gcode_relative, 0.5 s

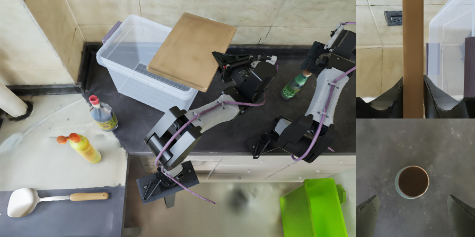R 166 -427 207, 51 -57 -64, -74 -67 0, 66. L 268 -41 310, 100 0 -5, -5 -2 -100, 15. Camera -168 275 895, 40 -17 -90, -35 -94 2

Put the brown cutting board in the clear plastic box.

T1 G91 G1 X0.0 Y0.0 Z0.0 A0.0 B0.0 C0.0 S65.5
T2 G91 G1 X55.9 Y4.1 Z45.1 A-16.7 B3.6 C3.0 S0.0
